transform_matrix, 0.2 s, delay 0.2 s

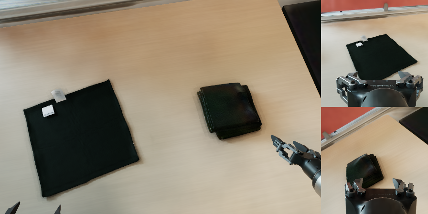R 348 -320 142, 78 6 -62, -25 -88 -40, 75. L 295 343 166, 77 -21 -60, -26 -97 1, 102. Camera 109 75 1003, 42 -8 -90, -19 -98 0
right matrix: 0.567 -0.249 0.785 0.348 -0.471 -0.880 0.061 -0.320 0.675 -0.405 -0.617 0.142; gripper: 0.075
left matrix: 0.584 -0.258 0.770 0.295 -0.148 -0.966 -0.211 0.343 0.798 0.009 -0.602 0.166; gripper: 0.102

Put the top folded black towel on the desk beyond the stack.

right matrix: 0.465 -0.447 0.764 0.369 -0.708 -0.706 0.018 -0.301 0.531 -0.550 -0.645 0.128; gripper: 0.060
